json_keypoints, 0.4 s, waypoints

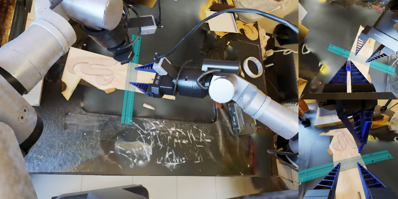R 407 -32 20, 32 74 -59, 92 -40 0, 54. L 461 -4 67, 7 -59 -81, -98 -17 4, 11. Camera 145 200 692, 24 -37 -90, -9 -93 35
{"right": {"points": [367.9, -120.3, 91.4, 372.6, -17.0, 20.2, 440.4, -46.4, 20.4]}, "left": {"points": [452.4, 66.5, 164.0, 446.0, -6.6, 67.8, 476.1, -1.4, 66.7]}}

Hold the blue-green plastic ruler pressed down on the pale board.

{"right": {"points": [366.6, -124.2, 83.4, 371.3, -20.9, 12.1, 439.2, -50.5, 12.2]}, "left": {"points": [452.0, 65.3, 153.7, 450.5, -7.2, 57.5, 470.2, -3.7, 56.7]}}
